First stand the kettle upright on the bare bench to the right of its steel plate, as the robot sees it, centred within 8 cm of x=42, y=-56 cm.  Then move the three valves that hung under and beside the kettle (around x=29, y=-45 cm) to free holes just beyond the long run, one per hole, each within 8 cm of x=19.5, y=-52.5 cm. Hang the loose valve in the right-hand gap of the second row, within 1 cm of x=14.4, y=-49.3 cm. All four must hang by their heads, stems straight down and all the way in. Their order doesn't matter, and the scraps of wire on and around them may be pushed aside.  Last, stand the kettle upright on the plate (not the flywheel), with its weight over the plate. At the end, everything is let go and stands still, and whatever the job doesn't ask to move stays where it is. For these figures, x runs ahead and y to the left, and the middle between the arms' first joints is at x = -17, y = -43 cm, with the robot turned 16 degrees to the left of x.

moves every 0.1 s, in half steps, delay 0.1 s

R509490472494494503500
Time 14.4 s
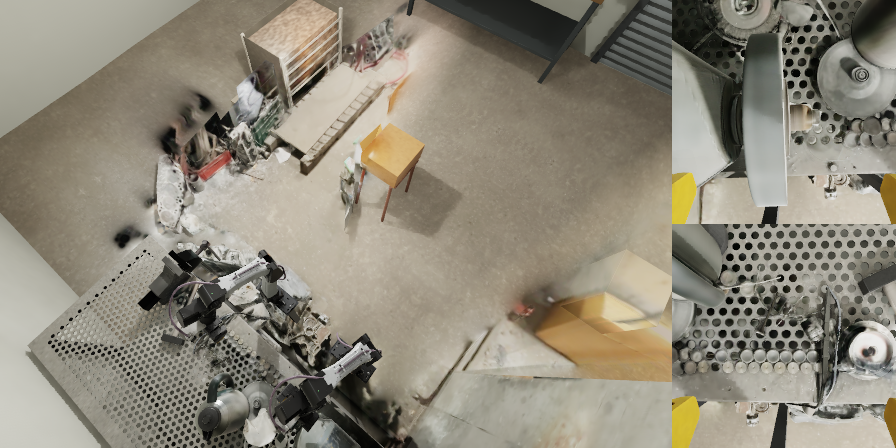C567 R382832285472588461426506566094 L465831207465585461426501568094

R516482444491488505500
R516480441489488505500
R515472434487488507500
R515462425483488511500
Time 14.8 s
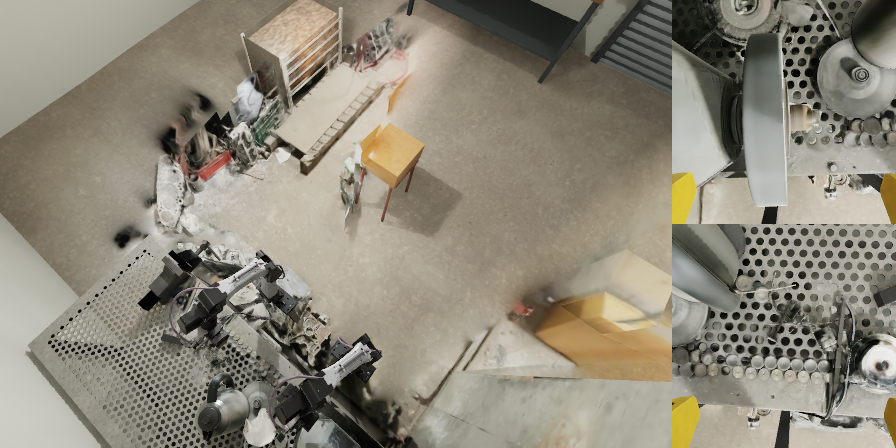C567 R384833279475587457421507561094 L465831207465585461426501568094

R518458414481486512500
R520460413481486509500
R518462414481486509500
R517464413480486511500
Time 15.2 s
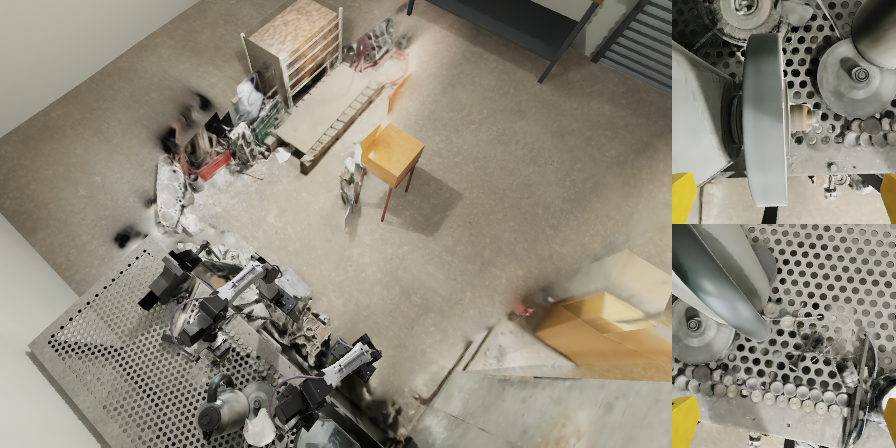C567 R387830265476582448415509552094 L465831207465585461426501568094

R518466414480486511500
R520466413480484511500
R520468413480484511500
R518470411480484511500
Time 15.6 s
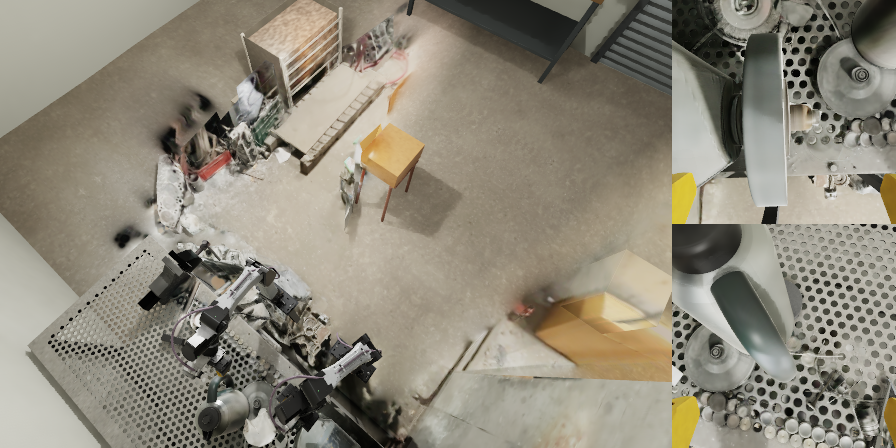C567 R390828251478576438410509543094 L465831207465585461426501568094

R518472411480484511500
R518472417483484511500
R516474441486488508500
R514472448487488507500
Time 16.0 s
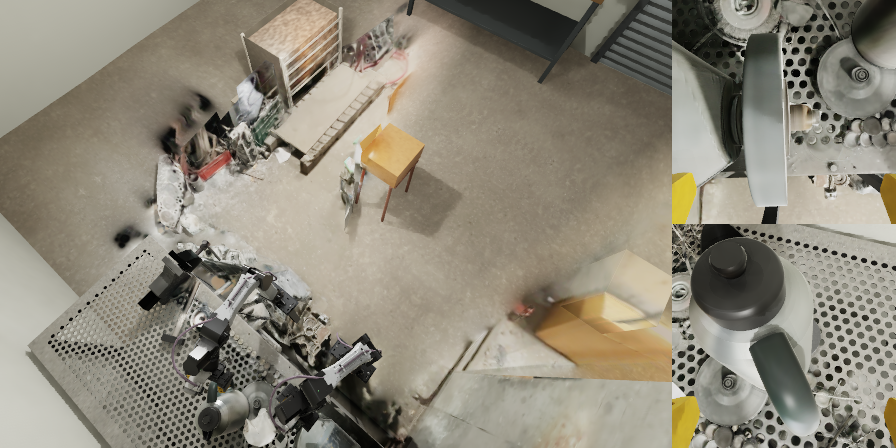C567 R392828238481570431407509534094 L465831207465585461426501568094

R513470452486488508500
R514472451486488508500
R515476458488488508500
R515474464490490507500
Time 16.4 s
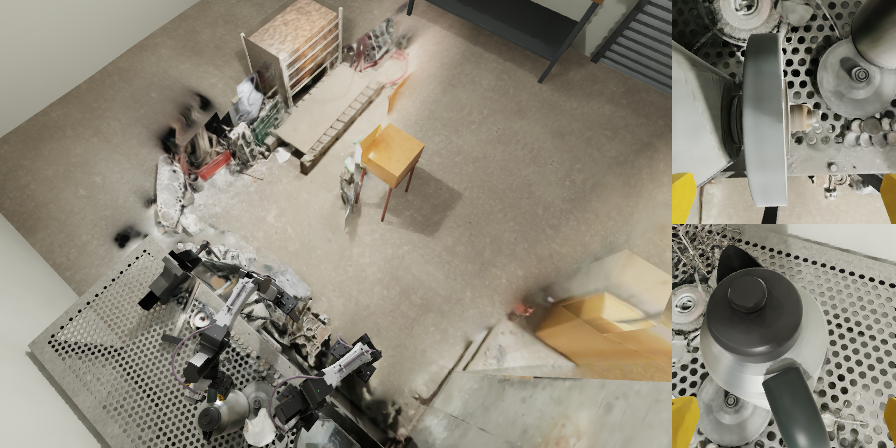C567 R392828231482566428405508531094 L465831207465585461426501568094

R514472468490490507500
R512470469489490505500
R512470469489492505500
R515472469489490505500
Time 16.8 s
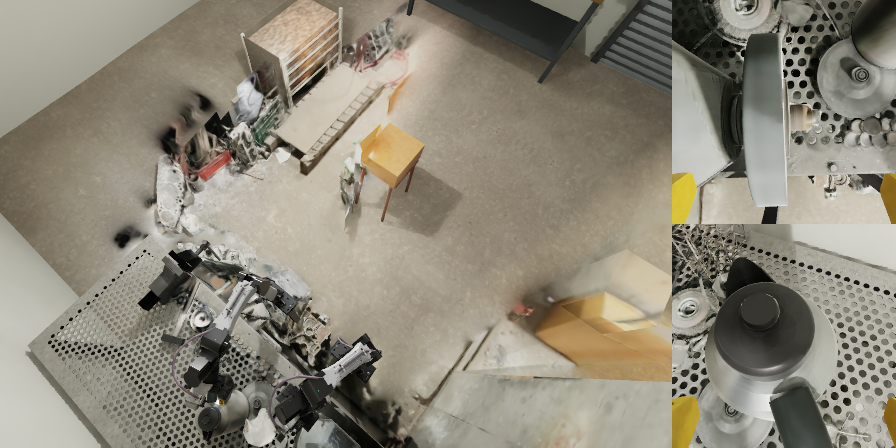C567 R392828228483565426404507528094 L465831207465585461426501568094

R516472471490490504500
R512472478490492504500
R513472482491492503500
R513472485491492503500
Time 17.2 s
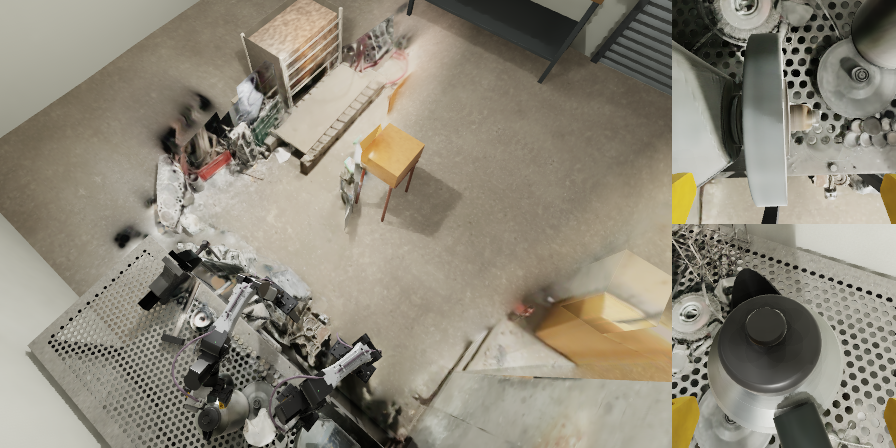C567 R393828225483564425404506527094 L465831207465585461426501568094

R513474488491494503500
R513474488491494503500
R513476488491494503500
R510478490494494503500
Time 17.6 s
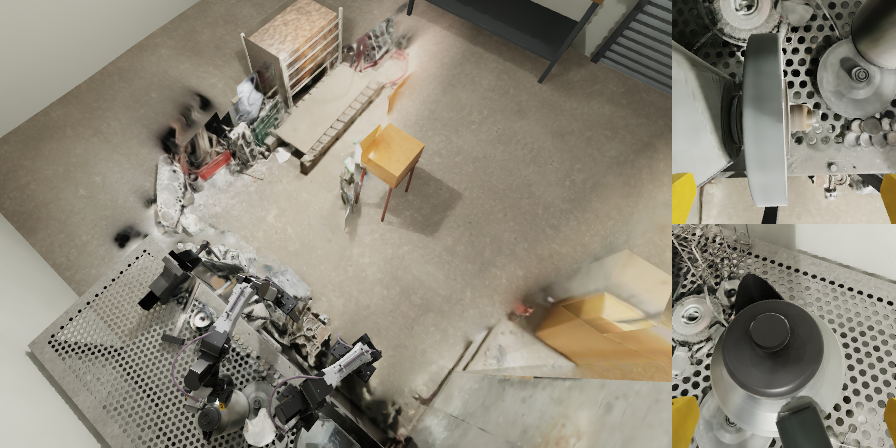C567 R393827224484563424404506526094 L465831207465585461426501568094

R506486495
R503494497
hold
hold
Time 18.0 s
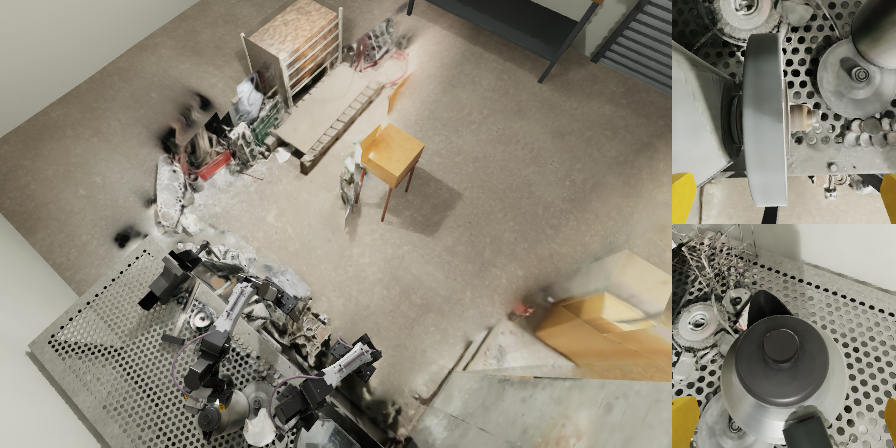C567 R394824223485561422403506524094 L465831207465585461426501568094

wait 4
R500522486
R501544469
R499566455
R493590455509502497500
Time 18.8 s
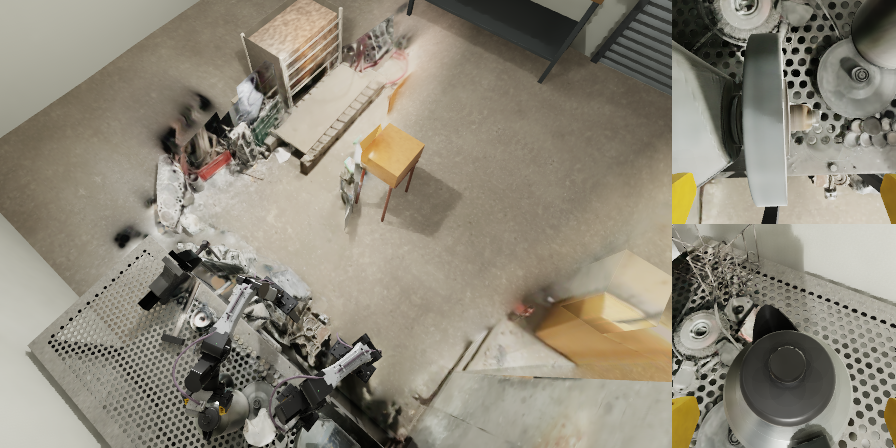C567 R394824219485557420403505522094 L465831207465585461426501568094

R489592459510504496500
R487580466509506497500
R491558481506506497500
R493540496506506497500
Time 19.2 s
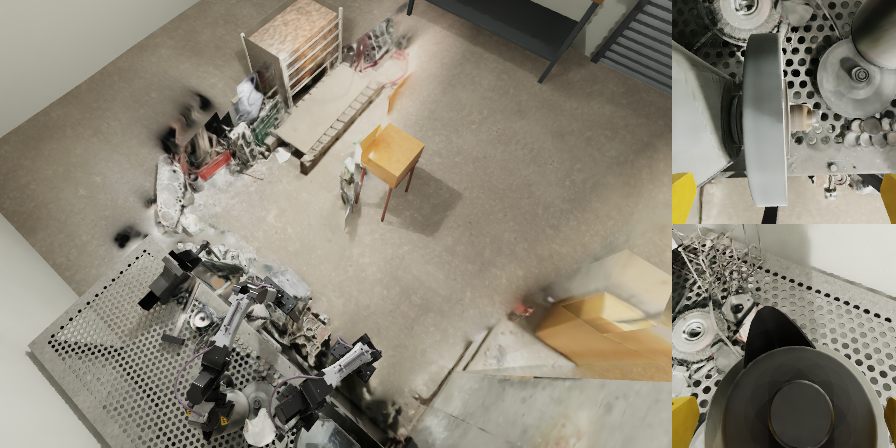C567 R394834211487559420402505520094 L465831207465585461426501568094

R493530504506506497500
R491526505506506497500
R491526505506506497500
R493526504506506497500
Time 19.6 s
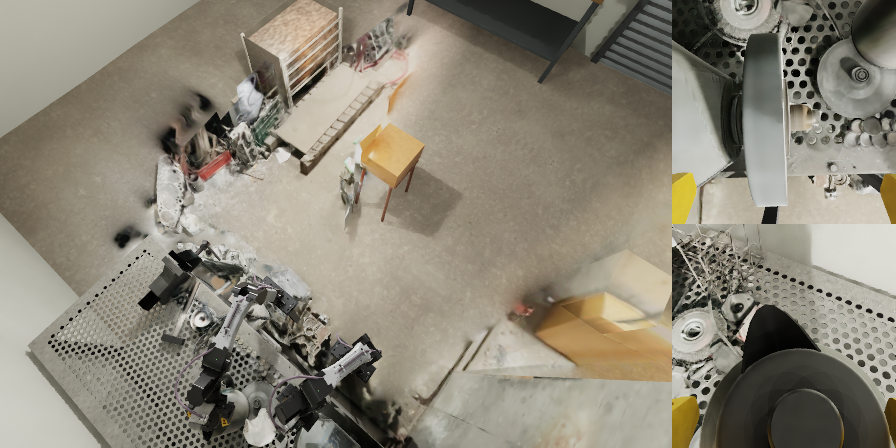C567 R394836211487559420402506520094 L465831207465585461426501568094

R493522504506506497500
R493516504504506499460
R494508503503504500460
R498508504501500499460
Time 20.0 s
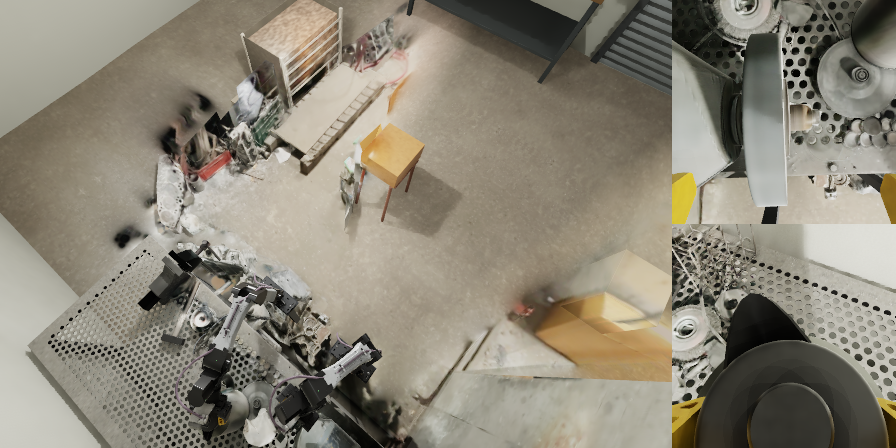C567 R393838211485560422403505523074 L465831207465585461426501568094

R500508503501500499460
R501508501501500499460
R500492503
R500476503
R501452501500500500490
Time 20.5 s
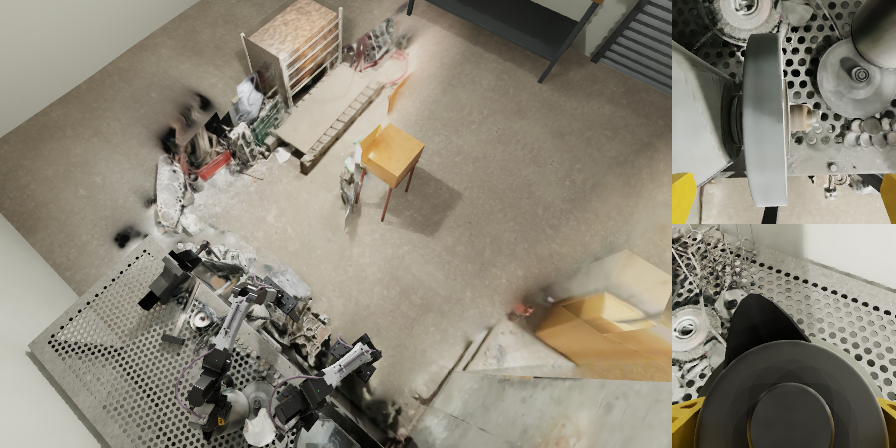C567 R393838211485560422403505523074 L465831207465585461426501568094

R499428499496500501490
R500430497491498503490
R502432493486498502490
R502432493484498504490
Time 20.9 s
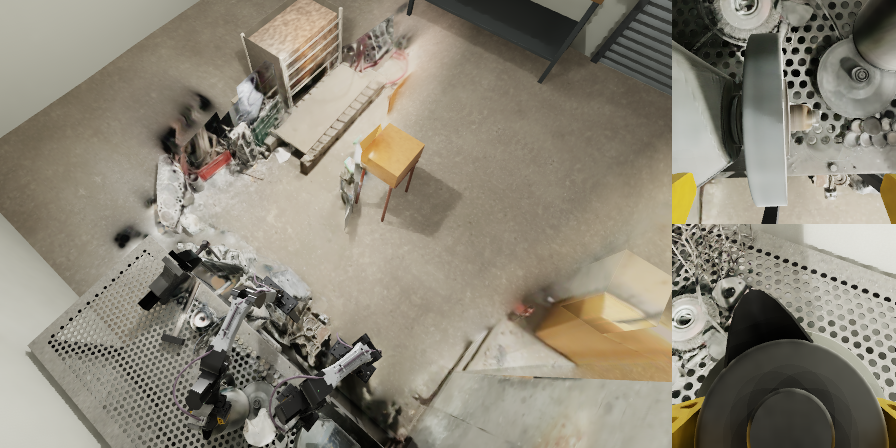C567 R393838212485566426403505524074 L465831207465585461426501568094

R503432494484498504490
R502432496483498505490
R502432496483498505490
R502434496483498505490
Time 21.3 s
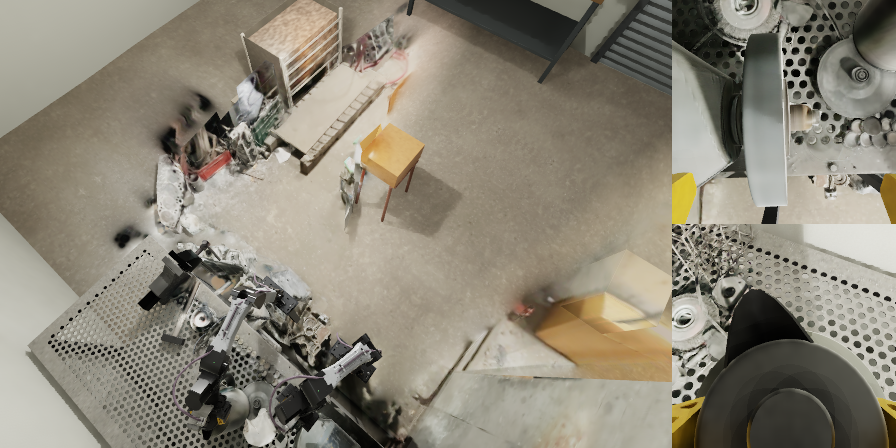C567 R393837212485566426403506525074 L465831207465585461426501568094

R502434496483498505490
R502436493483498505490
R502440493483498505490
R502454496486498502490
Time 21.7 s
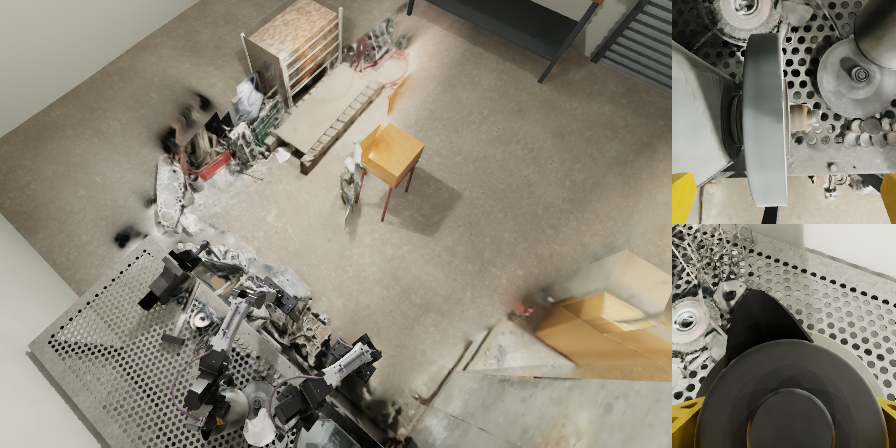C567 R393834212485564425403506524074 L465831207465585461426501568094

R503472500491498503490
R503482503
R501484504
R501484504
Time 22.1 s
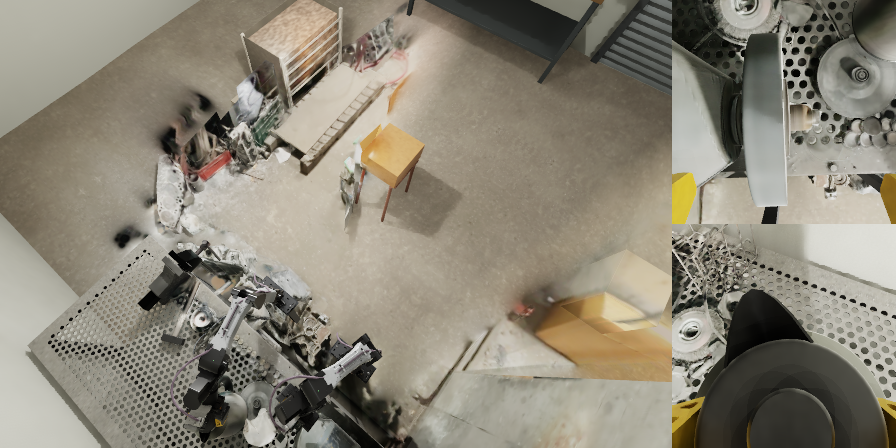C567 R393832211485562423403506524074 L465831207465585461426501568094

R501484504
R501484504
R501484504
R501486504
R501486504
R501488504
R500494503
hold
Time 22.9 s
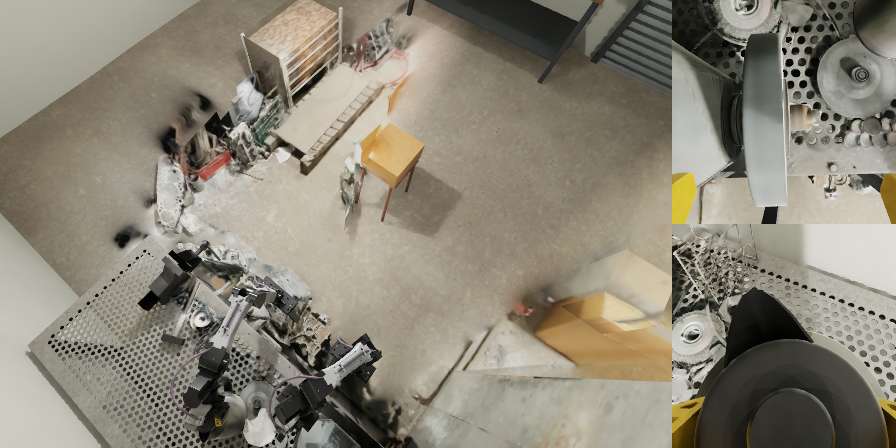C567 R393830211485561422403506523074 L465831207465585461426501568094

hold
R499504499
hold
R499504499
R499504499
R499504499
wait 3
R471504510500508500490
R444502522500514500490
R431504529500518500490
R414506537503522500490
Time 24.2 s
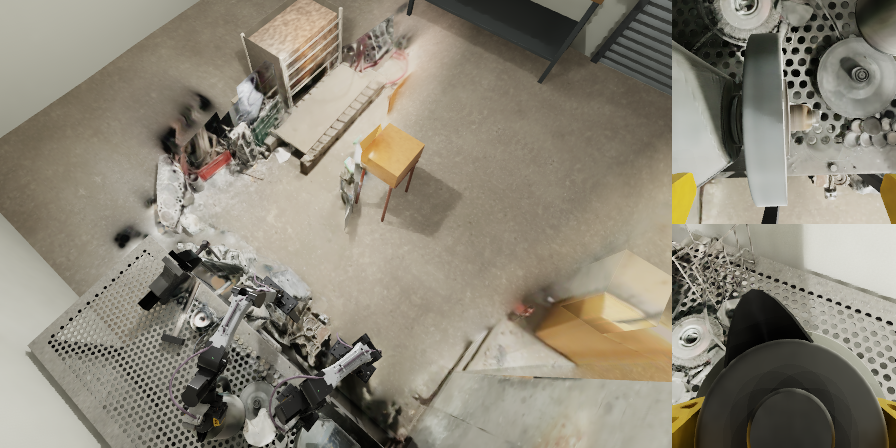C567 R390829212483560422403506525074 L465831207465585461426501568094

R411508543503524500490
R411506543503524500490
R435506533503520500490
R437506532503520500490
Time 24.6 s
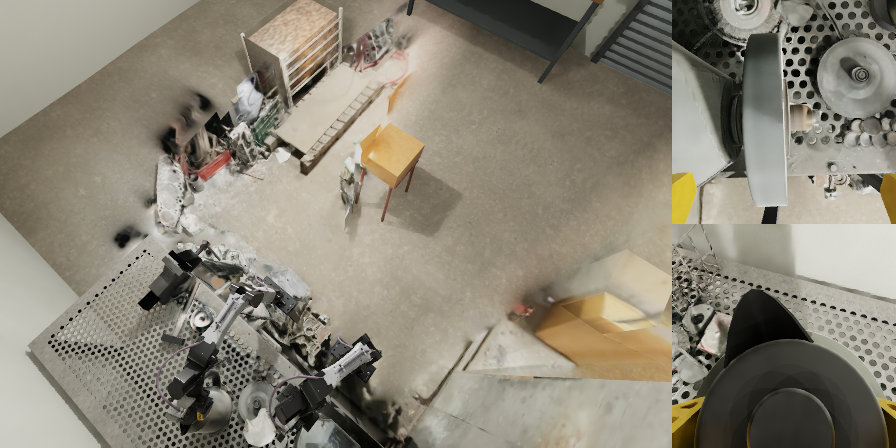C567 R377829218474560424407506536074 L465831207465585461426501568094

R430506533503520500490
R420504537501522499490
R431504532501520499490
R428508529503520497490
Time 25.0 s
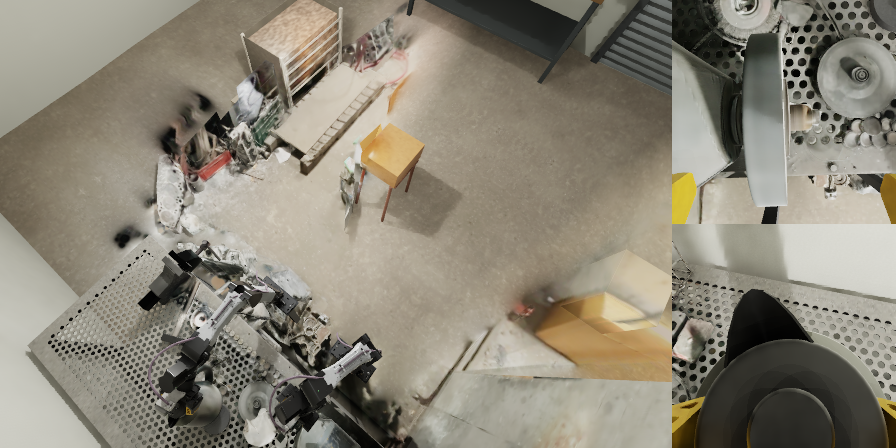C567 R367828223467559426411505545074 L465831207465585461426501568094

R424516527504522496490
R416522527504524496490
R427532519506520495490
R419544522507522493490
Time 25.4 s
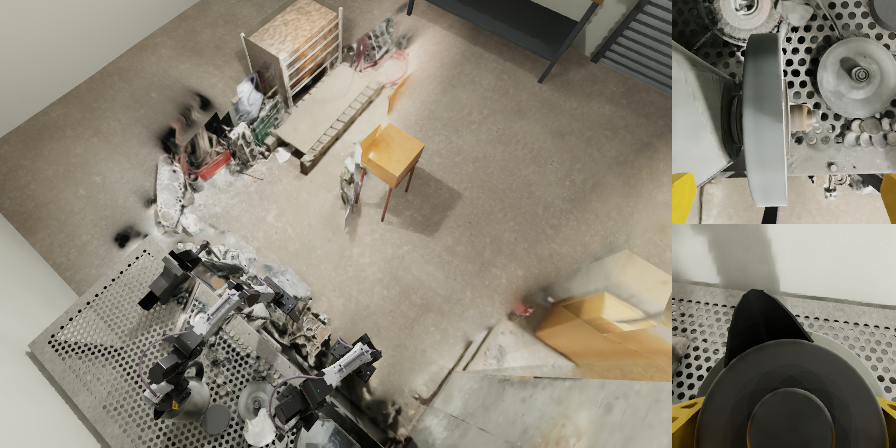C567 R357824228459556428415505553074 L465831207465585461426501568094

R414546523509524492490
R404542527509526492490
R426540520507520493490
R433542519506520495490
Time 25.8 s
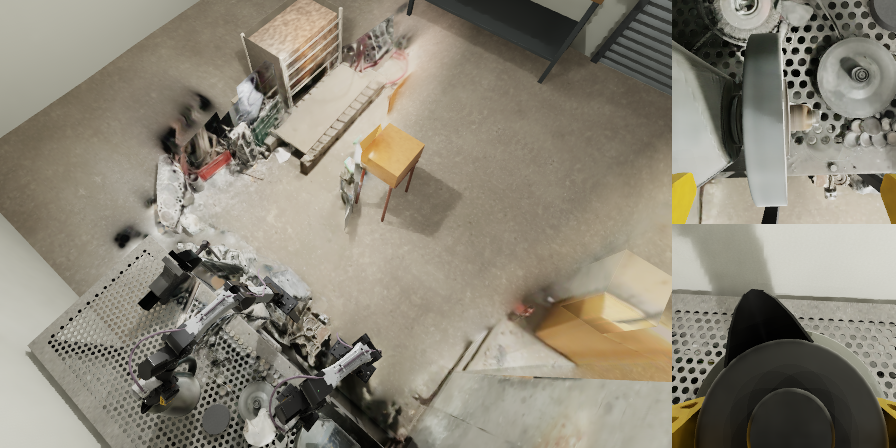C567 R346825232453557433421506561074 L465831207465585461426501568094

R437544518506520495490
R427554516504514493490
R414564523506512495490
R416574524507508493490
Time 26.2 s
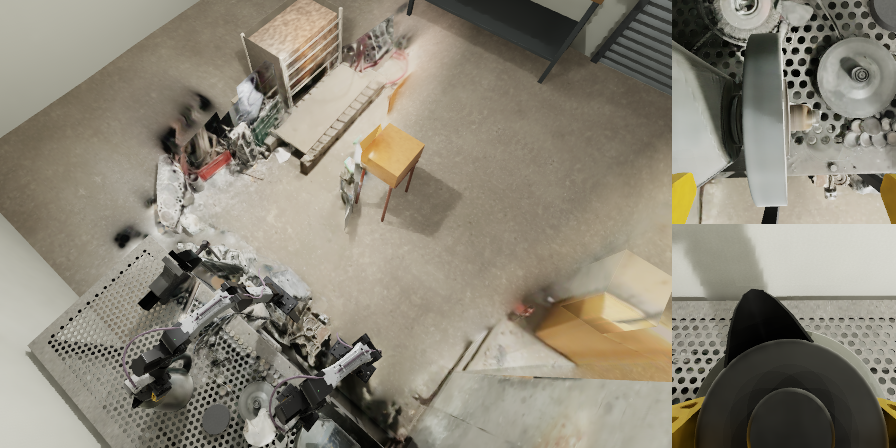C567 R339827235448557436425506566074 L465831207465585461426501568094

R427580522507504493490
R455582507507500493490
R477584496506496492490
R492598488510496488490
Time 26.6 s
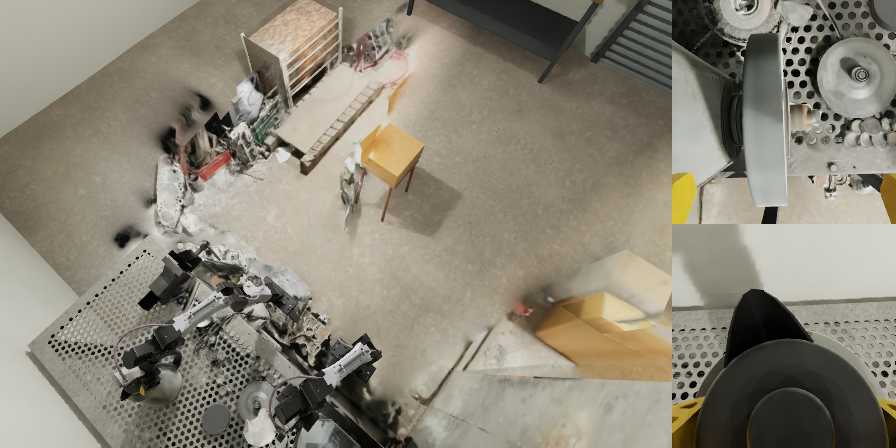C567 R327829240443554438428504570074 L465831207465585461426501568094

R501608483513494482490
R494602479513496482490
R485596473513498485490
R487588474513498485490
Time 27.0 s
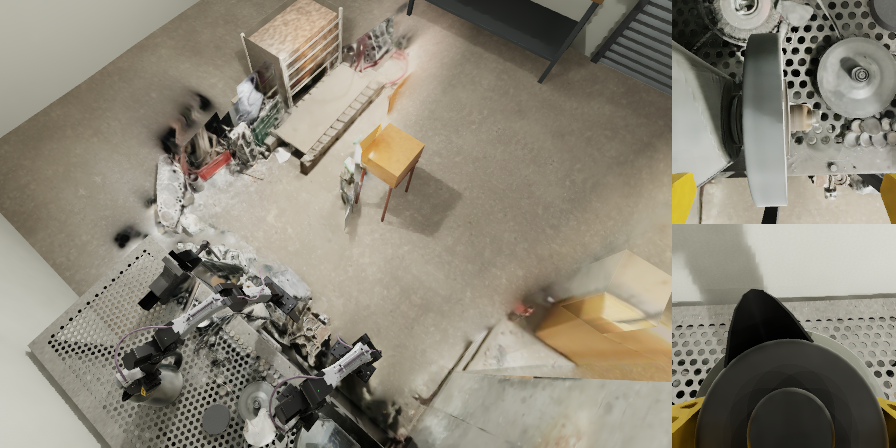C567 R326835239445556438428505569074 L465831207465585461426501568094

R492570480510498488490
R499544484507498493490
R500528489504498496490
R500528489504498496490
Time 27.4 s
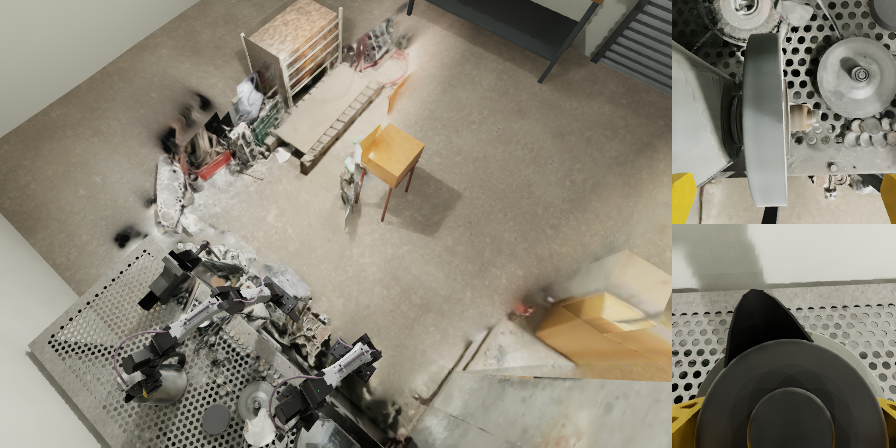C567 R325841237447560440428505569074 L465831207465585461426501568094

R500528489504498496490
R500528489504498496521
R500528492504498496521
R499528496504500493518
R507570507515500483500
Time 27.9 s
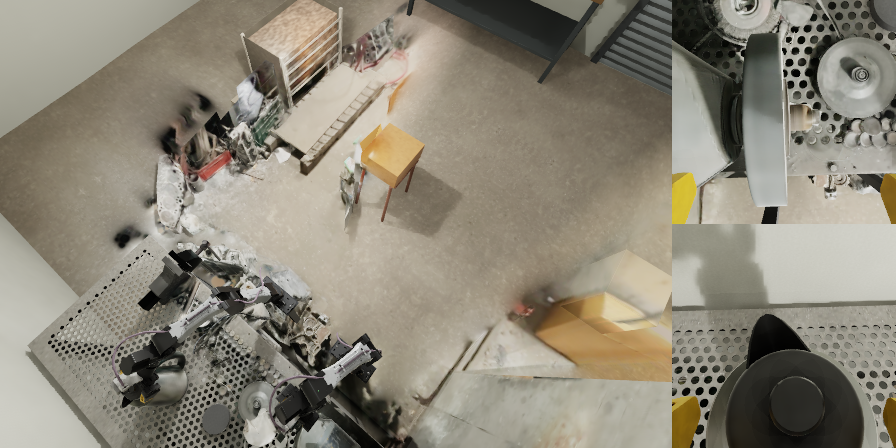C567 R324835235445554437427504568093 L465831207465585461426501568094

R507576507515500483500
R501566504512500486500
R508548517512502486500
R515516530510502488500
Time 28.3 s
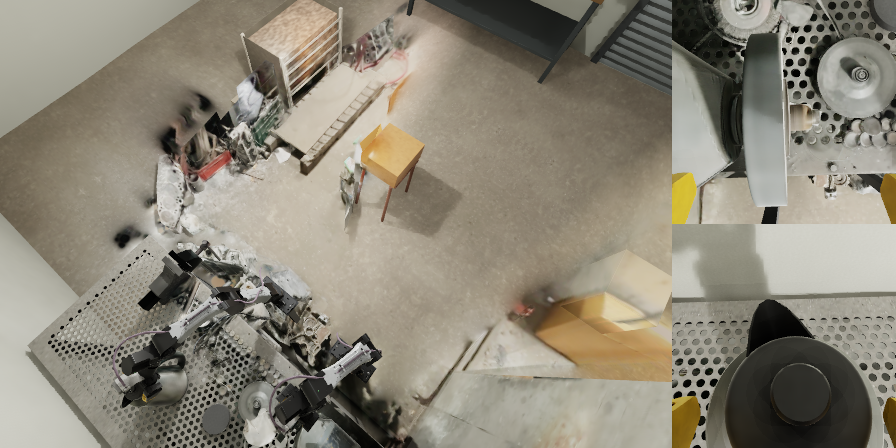C567 R325839236447559439427505568093 L465831207465585461426501568094

R522474537504502493500
R524436543
R530396549491502508500
R531362550485502514500
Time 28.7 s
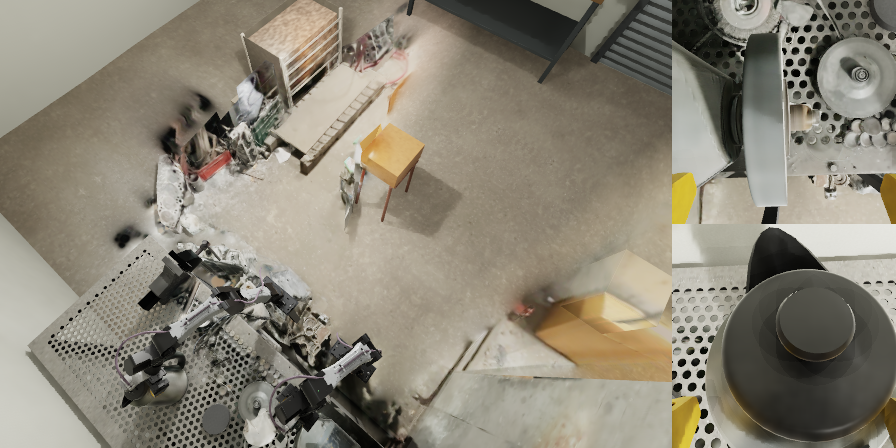C567 R330843240453568444427506568093 L465831207465585461426501568094

R520372542485502517500
R506400530487502515500
R499442520491502511500
R498464518494504505500
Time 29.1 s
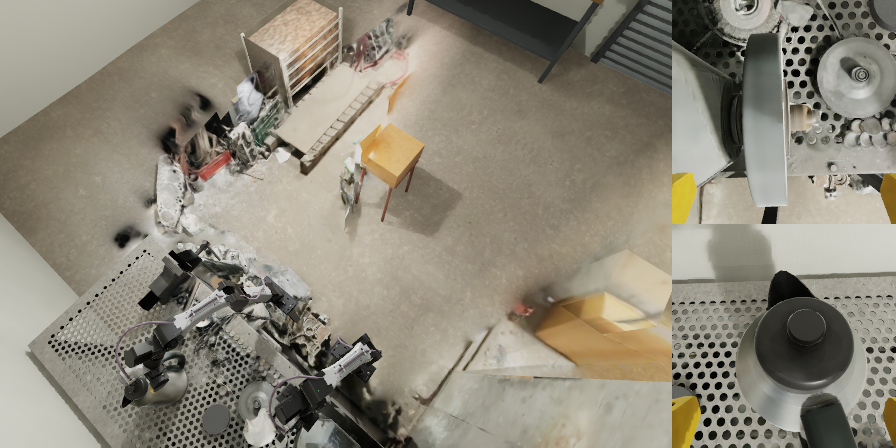C567 R334831243451564440426506567093 L465831207465585461426501568094

R497468520494504505500
R497466517494504505500
R498468516494502505500
R501472510496502504500
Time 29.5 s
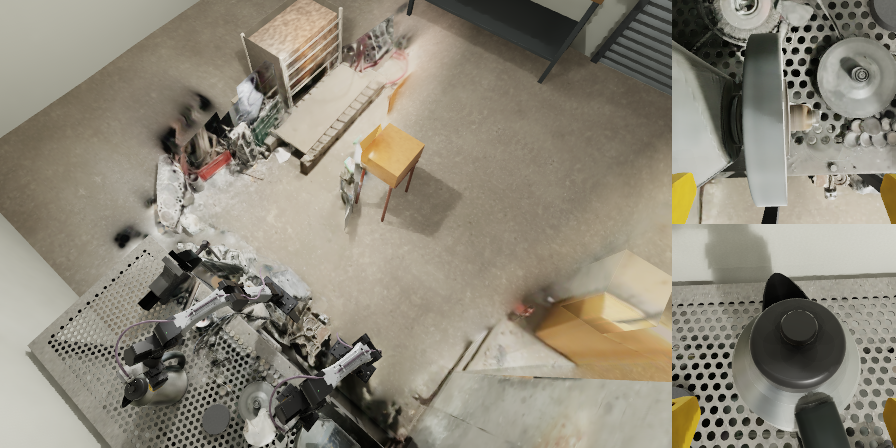C567 R333829244450563441427506568093 L465831207465585461426501568094

R501482504
R500490500
R500496500
hold
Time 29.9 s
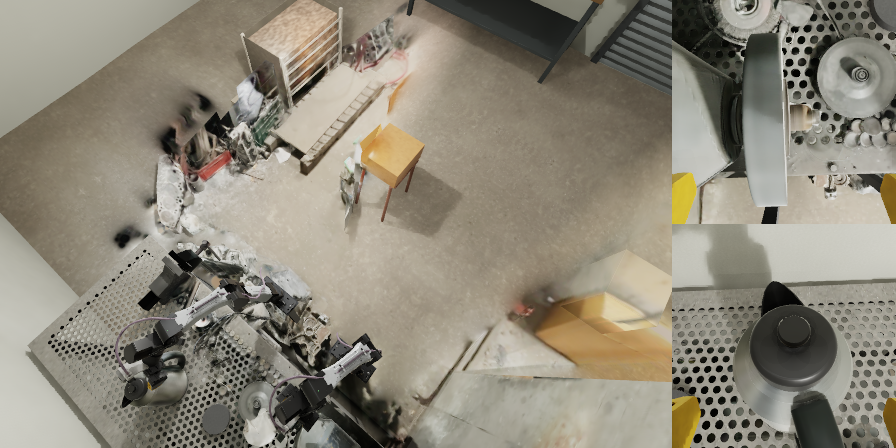C567 R333827245449561440427506568093 L465831207465585461426501568094

hold
hold
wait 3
R526506514
R553510524
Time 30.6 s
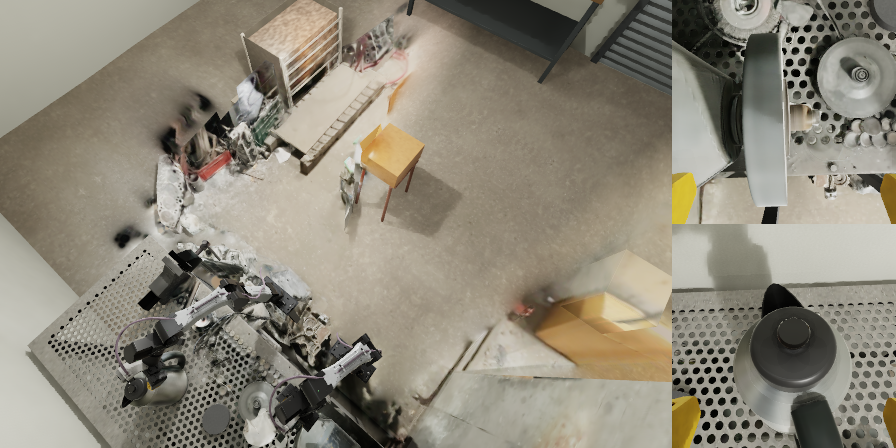C567 R334827245448561440427506568093 L465831207465585461426501568094

R561514527
R564530527501500499500
R566554520
R573576522507500493500
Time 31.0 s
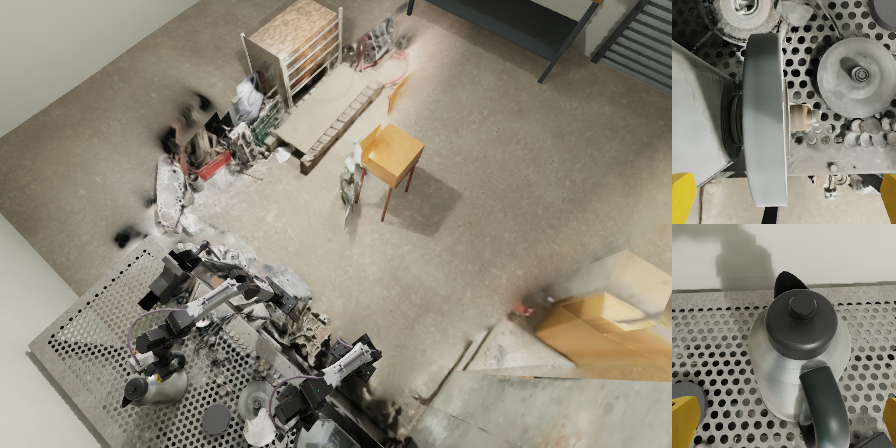C567 R343824251447557438427506568093 L465831207465585461426501568094

R550564516507500493500
R546566514506508495490
R545576513503514497490
R557594517504518496495
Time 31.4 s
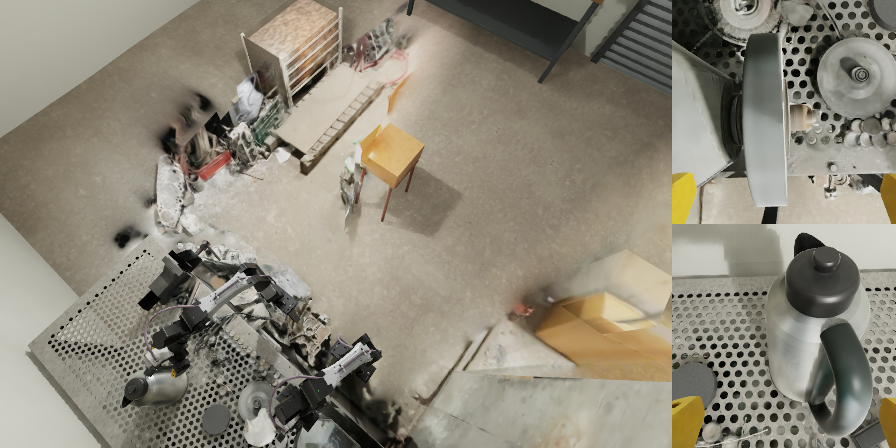C567 R352830255447557437427507568087 L465831207465585461426501568094

R541578517506518495500
R535580519507518496492
R536586518504518499492
R547602521506518497500
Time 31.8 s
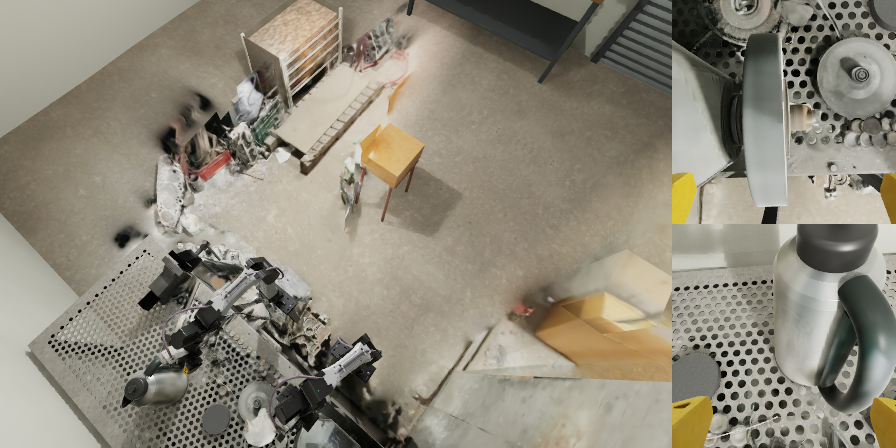C567 R360839256443556440431507572078 L465831207465585461426501568094

R536582518507516496500
R535582519507518496492
R538584520504518499492
R549600523506518497500
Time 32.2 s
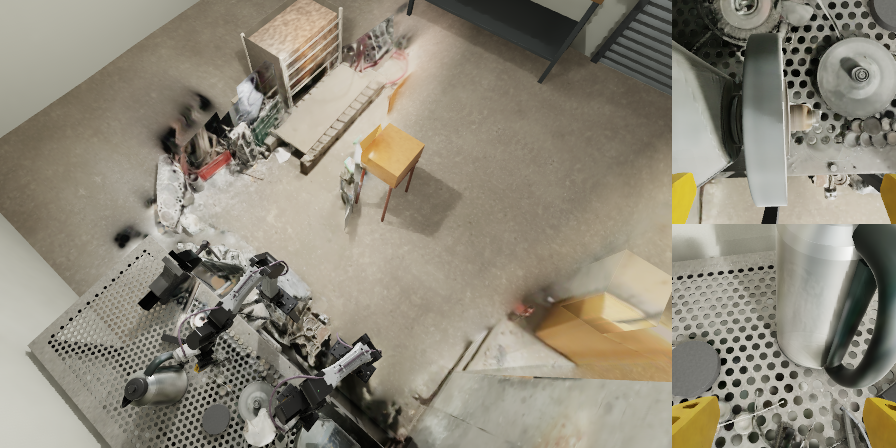C567 R367848258440555442434508575071 L465831207465585461426501568094

R533582521506516497500
R533582524506518497493
R537584525506520500493
R549598528506520500500
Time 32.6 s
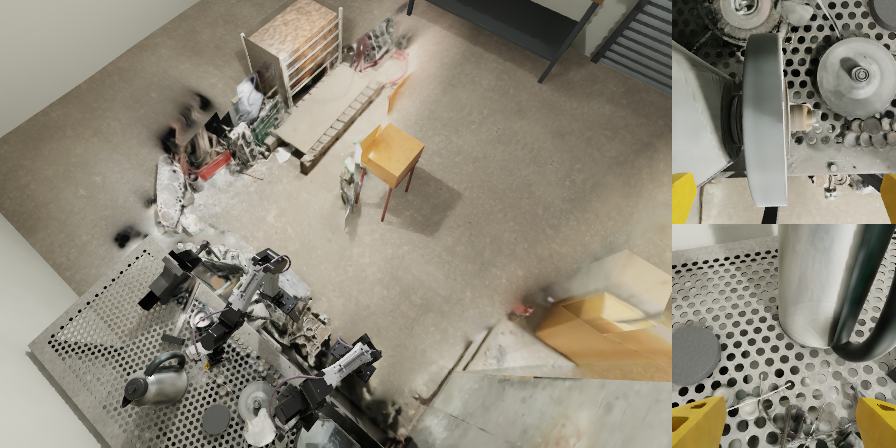C567 R375857260437555444438509578064 L465831207465585461426501568094

R533582526507518499500
R532580531507520499492
R536580529504520502492
R547594533504520502500
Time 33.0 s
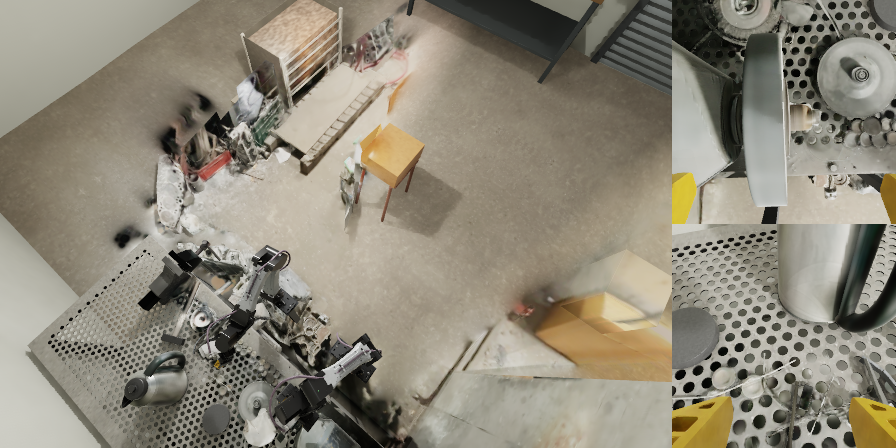C567 R382867261435554447442509581057 L465831207465585461426501568094

R533580532507520502500
R526580533506522503492
R527584532504522504492
R531602536508522503500
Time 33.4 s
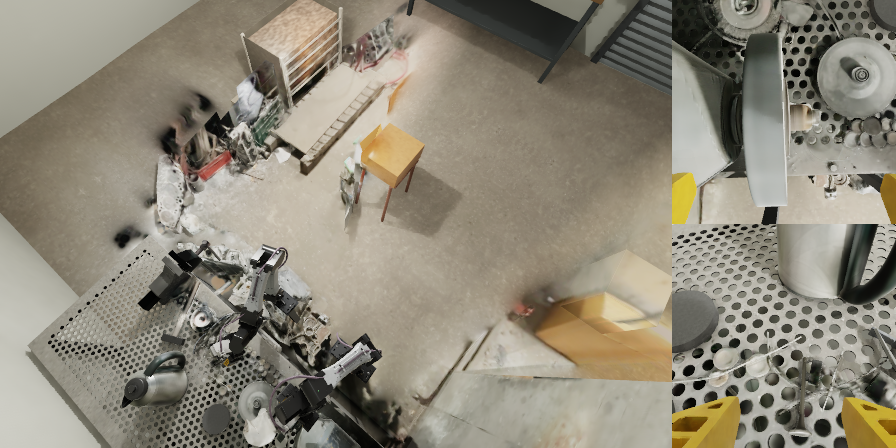C567 R389875262431552449447511584049 L465831207465585461426501568094

R523592536510520502500
R512580533508516503500
R506570530508512503500
R506574530513508502500
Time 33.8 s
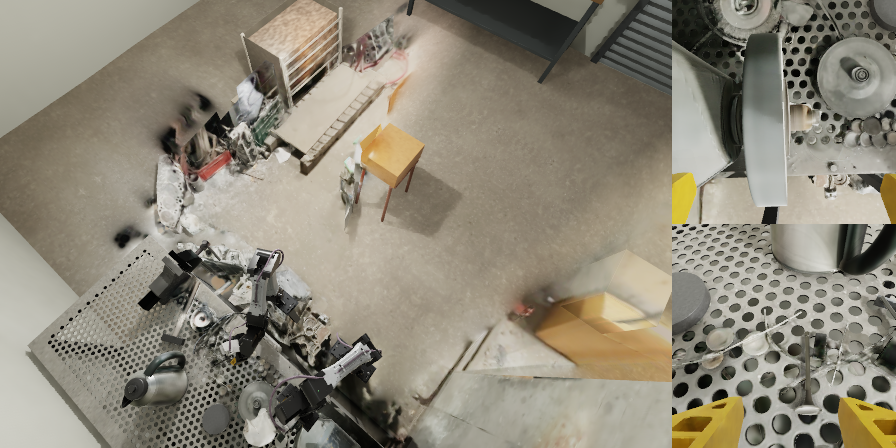C567 R393885263429552453452513587048 L465831207465585461426501568094

R508570531514506503500
R508564529513506502500
R506558530514506503500
R506554530513504502500
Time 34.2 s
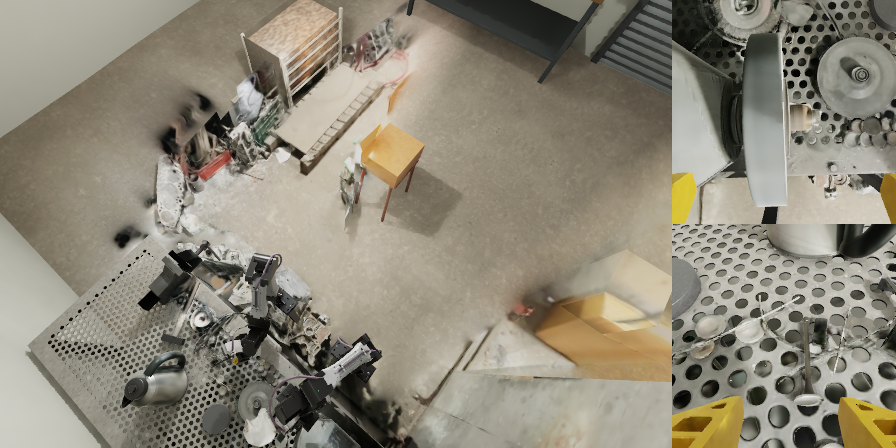C567 R393891263428552454453513587048 L465831207465585461426501568094

R506550530513504502500
R506550530514504503500
R508550529514504503500
R506546530514504503500
